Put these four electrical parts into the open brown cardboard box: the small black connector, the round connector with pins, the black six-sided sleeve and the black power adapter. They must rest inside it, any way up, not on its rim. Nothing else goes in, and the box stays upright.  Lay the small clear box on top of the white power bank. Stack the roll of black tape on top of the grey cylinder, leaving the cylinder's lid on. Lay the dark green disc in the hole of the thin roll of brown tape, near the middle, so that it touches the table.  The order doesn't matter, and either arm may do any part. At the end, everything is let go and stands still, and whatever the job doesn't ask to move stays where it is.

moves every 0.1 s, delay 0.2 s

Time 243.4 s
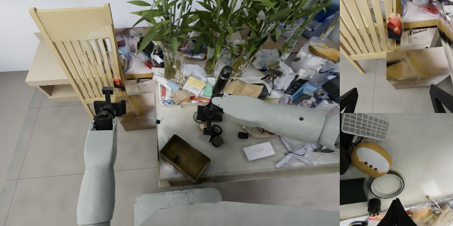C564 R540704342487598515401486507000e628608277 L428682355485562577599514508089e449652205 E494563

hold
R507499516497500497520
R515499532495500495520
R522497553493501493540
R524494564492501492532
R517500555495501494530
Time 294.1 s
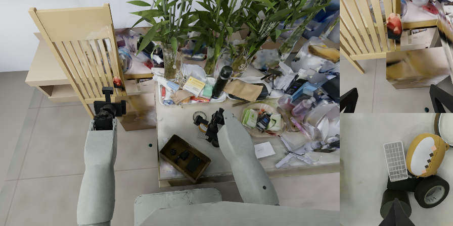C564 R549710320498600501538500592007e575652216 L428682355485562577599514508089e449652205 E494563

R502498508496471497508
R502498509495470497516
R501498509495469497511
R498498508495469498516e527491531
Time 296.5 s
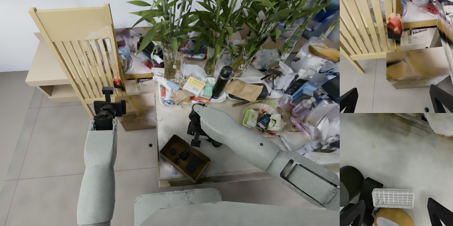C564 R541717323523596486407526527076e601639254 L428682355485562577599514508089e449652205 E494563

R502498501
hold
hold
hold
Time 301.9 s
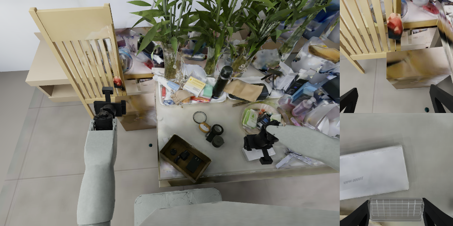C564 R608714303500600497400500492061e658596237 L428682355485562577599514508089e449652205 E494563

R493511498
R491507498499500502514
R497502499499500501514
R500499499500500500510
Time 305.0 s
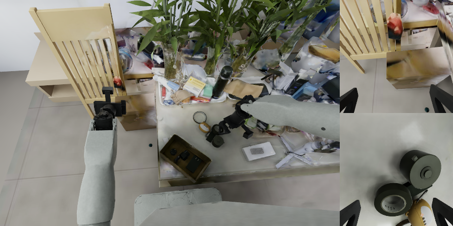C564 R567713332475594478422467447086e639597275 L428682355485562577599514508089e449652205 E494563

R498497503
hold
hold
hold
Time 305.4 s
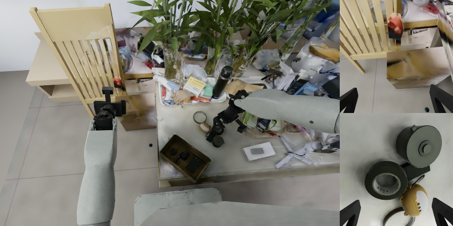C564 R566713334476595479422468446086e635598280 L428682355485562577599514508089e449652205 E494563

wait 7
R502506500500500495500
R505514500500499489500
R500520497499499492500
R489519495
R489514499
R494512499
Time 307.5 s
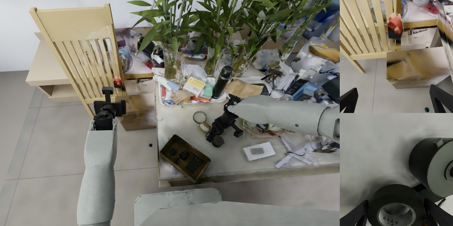C564 R566724332485596478420475446064e630603281 L428682355485562577599514508089e449652205 E494563

R499498501500500500494
R499498500500500500494
R501489502502500500494
R502480503503500499504
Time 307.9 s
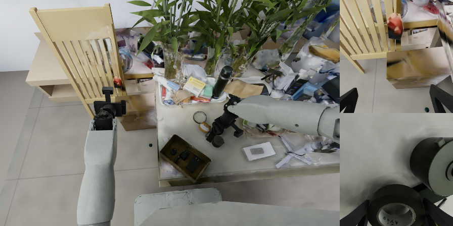C564 R566723332485597479420475445063e631602280 L428682355485562577599514508089e449652205 E494563

R503470503509500494500
R507466503515500488500
R501469500514500491500
R500477494511500493500
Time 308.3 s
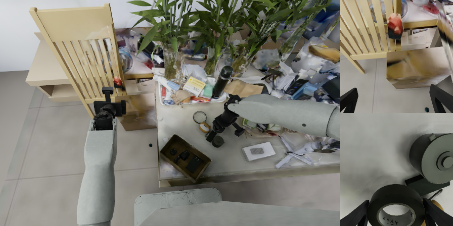C564 R567714335494599492418491443063e635600278 L428682355485562577599514508089e449652205 E494563

R500489493505500497500e507491498
R500497494e503492502
R502498502
R500495507
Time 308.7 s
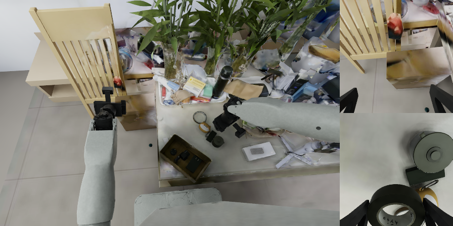C564 R566710331501600499418500442063e639598275 L428682355485562577599514508089e449652205 E494563

R500496506
R501498501
hold
hold
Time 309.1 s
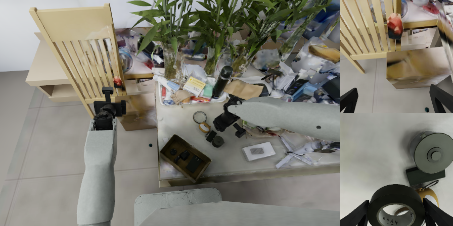C564 R566709333500600500418500443063e639597276 L428682355485562577599514508089e449652205 E494563

hold
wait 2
R498499485
R496499470
R495499456
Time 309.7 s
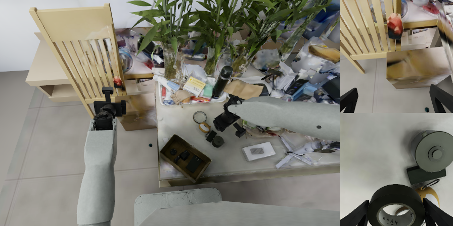C564 R566708334500600502418501443063e640597274 L428682355485562577599514508089e449652205 E494563

R496502449
R497507459
R498512472
R499514487
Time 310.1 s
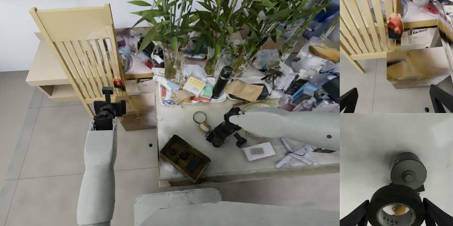C564 R564709317500600501418500443063e643597270 L428682355485562577599514508089e449652205 E494563

R499514495
R499512498
R496509498
R497505496499499500517
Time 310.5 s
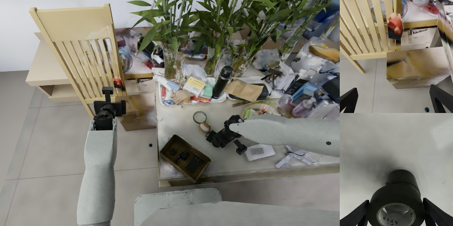C564 R565714315501600502418501443063e643599268 L428682355485562577599514508089e449652205 E494563

R498502497499499500517
R498500497499500500511
R498500498
R497500498
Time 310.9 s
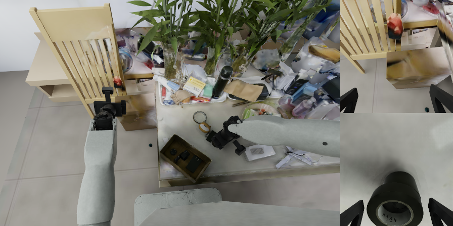C564 R565715315500600501418501443079e642600269 L428682355485562577599514508089e449652205 E494563

R498500498
R499500498
hold
hold
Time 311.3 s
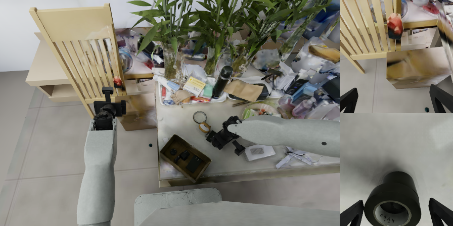C564 R565715314500600501418501443079e643600268 L428682355485562577599514508089e447651204 E494563

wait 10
R500485500500500500507 L503497491497507503500
R501471501500500500507 L505496481494514506500
R500451501500500501508 L502495469489521510500
R505437508502500500505 L498496462487525513500
R505431508 L502493458486529514500e409467480
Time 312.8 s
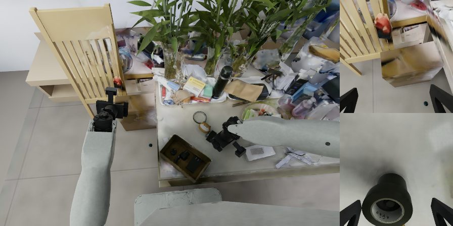C564 R564708311501600498418500443087e645597268 L432681350495566575598518491089e438649202 E494563

R504432505 L508492452484534515500e400457483
R503433503 L509492445482538517500e392445489
R502434504 L508491439480542520500e384434496
R501445505 L509491432477546522500e380422503
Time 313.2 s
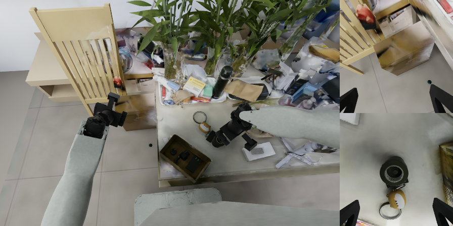C564 R565682312501600499418500443088e652586266 L434680342505573568590526466089e418643197 E494563

R501452505e509466505 L510492425475550523500e379412511
R501467504 L509491419473554525500e381403519
R501480506 L508489413472557527500e385397527
R502492504 L505487408471560529500e392395533
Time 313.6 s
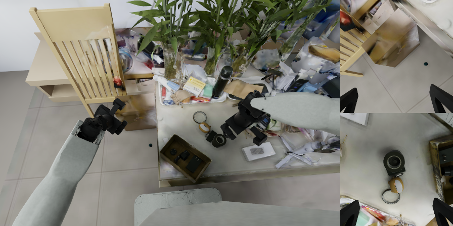C564 R564665314500600500418500443088e655577267 L439679331515582555571529437089e398631198 E494563

R501498499 L503488402469563530500e402396537
R501498499 L500488398468565531500e414401539
R501498500 L496487397468565532500e427410539
L489486403470560531500e442422535
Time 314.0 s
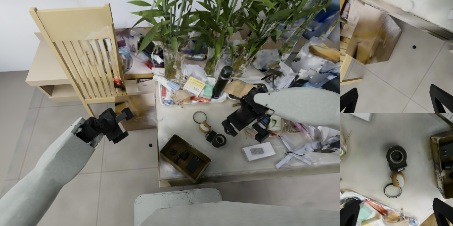C564 R565665315500600501418501443088e656575267 L446677317520592535538525411089e382618205 E494563

R501498500 L484485413474554529500e456436530
R501498500 L481485432479543525500e469452524
L483485450485533520500e480467518
L487487474492520512500e489480511
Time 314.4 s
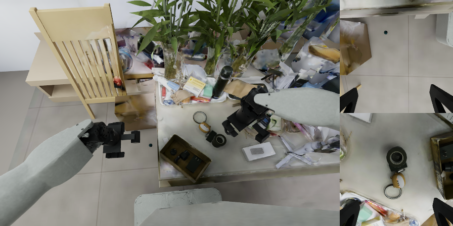C564 R565665314501600501418501443088e656575267 L447676296510599507492508401089e372606211 E494563

L494490498499507503500
L498494507
hold
hold
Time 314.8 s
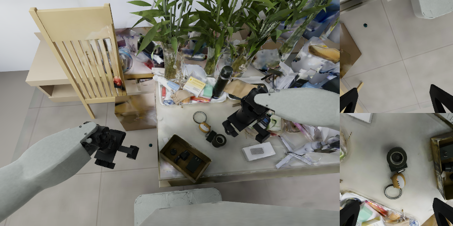C564 R565665314501600501418501443088e656575267 L444672291500600500475500403089e368600215 E494563

hold
hold
hold
hold
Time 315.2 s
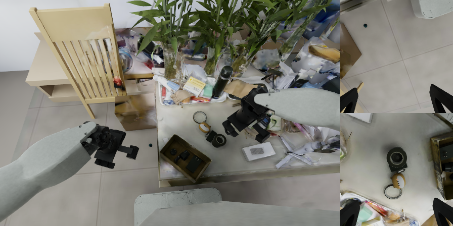C564 R565665314501600501418501443088e656575267 L444672290500600500474500403089e368600215 E494563

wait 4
B500506499
B499511498
B499515497
B498519496
B498520496
B498520496
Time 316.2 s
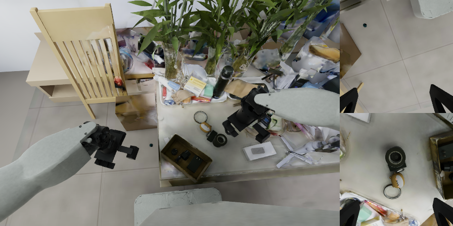C563 R564664315501600501417501444088e655574267 L443671292500600500473500404089e366599218 E494563

B498520497
B498520497
B498520496
B498520496
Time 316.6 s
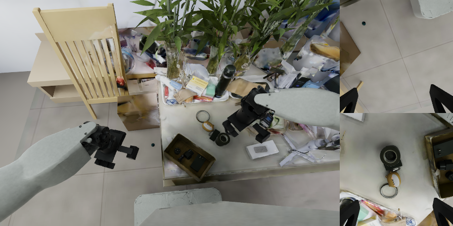C564 R563661310501600501418501443088e654571262 L443669286500600500474500403089e367596210 E494563

B498520496
B498520496
B498520496
B498520496
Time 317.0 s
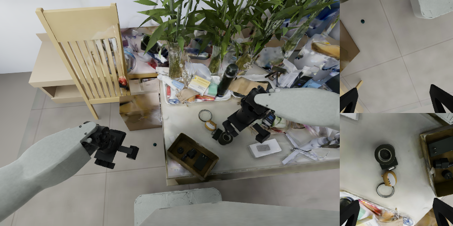C564 R566663311501600501418501443088e657573264 L446671287500600500474500403089e370598212 E494563

B498520496
B498520496
B498520496
B498519497
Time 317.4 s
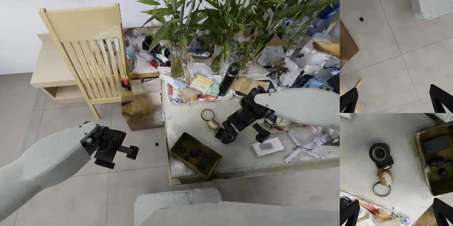C563 R568662316501600501418501442088e659572269 L447669291500600500475500403089e372597215 E494563

B498519497
B498519497
B498520496
B498520496
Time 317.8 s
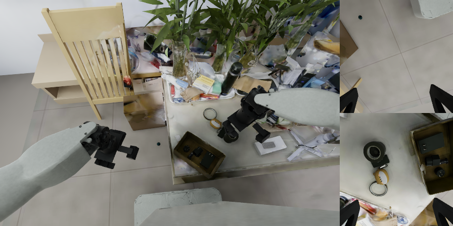C563 R568662315501600501418501443088e659572268 L447670291500600500474500403089e372597215 E494563

B497520496
B497520496
B497520496
B498520496
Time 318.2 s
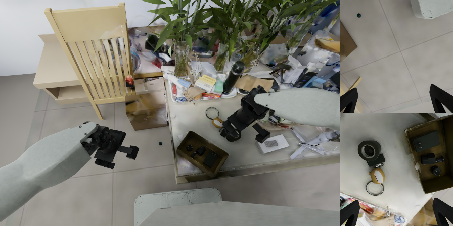C564 R569661313501600501418501442088e660572266 L448669288500600500474500403089e373597213 E494563

B498520496
B498520496
B498520497
B498520497
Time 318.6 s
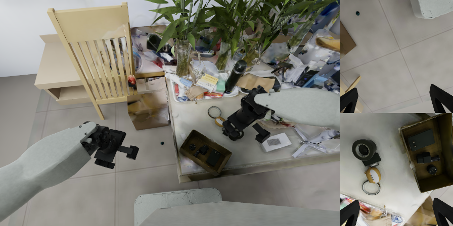C564 R568665311501600501418501442088e659576263 L447673286500600500474500403089e372601210 E494563

B498520496
B498520496
B498520496
B498520496
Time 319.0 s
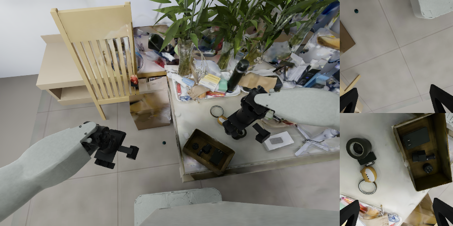C562 R568661318501600501418501442088e659571271 L447669293500600500474500403089e372596217 E494563

B498520497
B498520497
B498519496
B498517492
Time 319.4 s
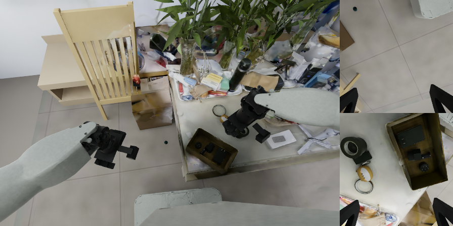C564 R562659312501600501419501441088e654570266 L442667286500600500476500403089e367595210 E494563

B499514487
B500512483
B501511481
B502511481
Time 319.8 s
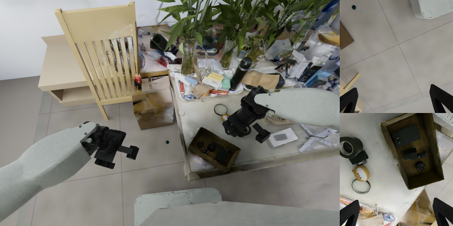C564 R570664314501600501418501442088e661574268 L449672290500600500475500403089e374599214 E494563

B502511481
B502510482
B501510482
B501510482
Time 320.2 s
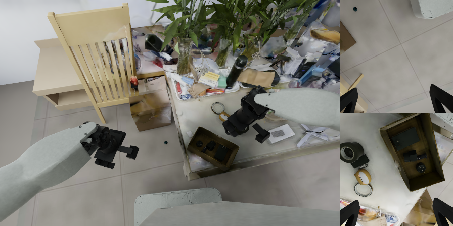C564 R569663314501600501418501443088e660573266 L448670291500600500474500404089e372598216 E494563

B501510481
B501511481
B501510481
B501511481
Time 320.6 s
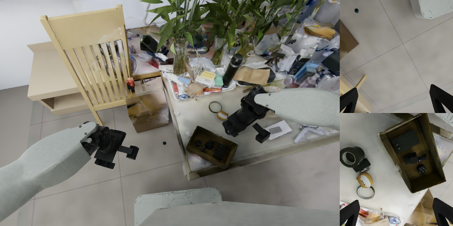C564 R569663315501600501418501443088e660573267 L448670291500600500474500403089e372598215 E494563

B501510481
B502511481
B502511481
B502511482
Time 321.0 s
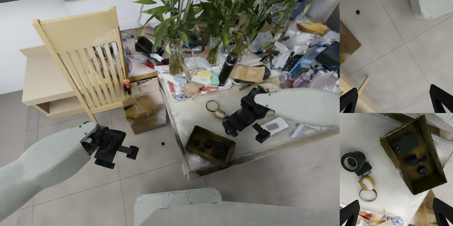C563 R568664314501600501417501444088e658574266 L447671292500600500473500404089e370599217 E494563

B501510482
B501510482
B501510481
B501510481
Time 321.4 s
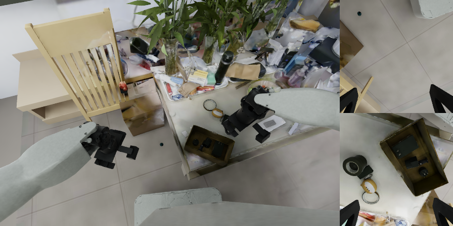C563 R568664314501600501418501443088e658574266 L447671291500600500473500404089e370599216 E494563

B501510481
B501510481
B501510481
B501511482
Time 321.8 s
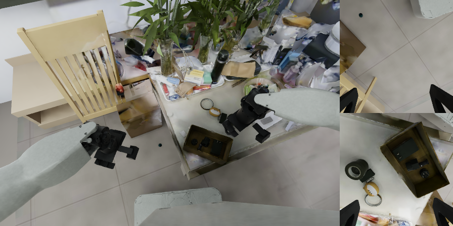C563 R569662313501600501418501443088e660572265 L448669290500600500474500404089e372597215 E494563

B501511482
B501511482
B501510481
B501510481
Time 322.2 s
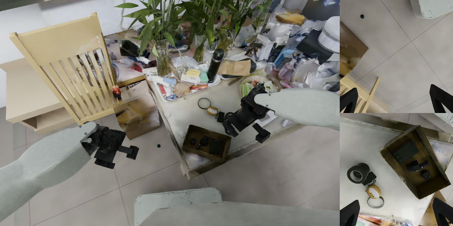C563 R571660318501600501417501444088e662570270 L450668295500600500473500404089e374595220 E494563

B501510481
B501510481
B502510481
B502510481
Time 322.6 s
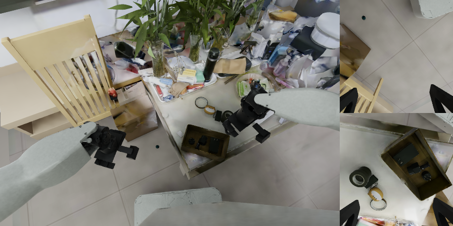C563 R572660318501600501417501444088e662570270 L450668295500600500473500404089e374595220 E494563

B502510481
B502510482
B502510482
B502510482
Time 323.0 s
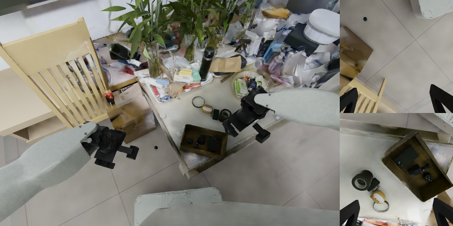C563 R568663315501600501418501443088e659573268 L447670291500600500474500404089e371598216 E494563

B502510481
B502510481
B503510481
B503510481
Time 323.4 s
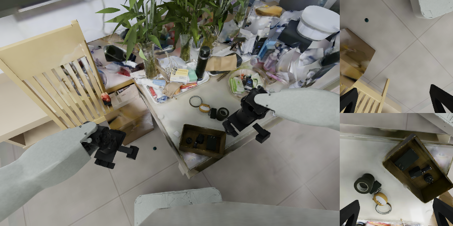C564 R571663311501600501417501444088e661573263 L450670289500600500473500404089e373598214 E494563

B503510481
B503510482
B503510482
B502510482
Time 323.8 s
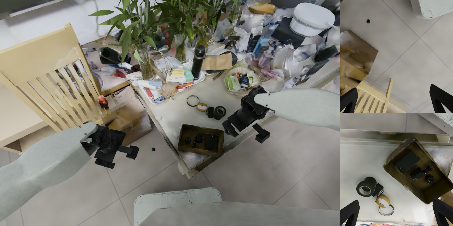C564 R571663312501600501417501444088e661573263 L450670289500600500473500404089e373598214 E494563

B502510481
B502510481
B503510481
B503510481
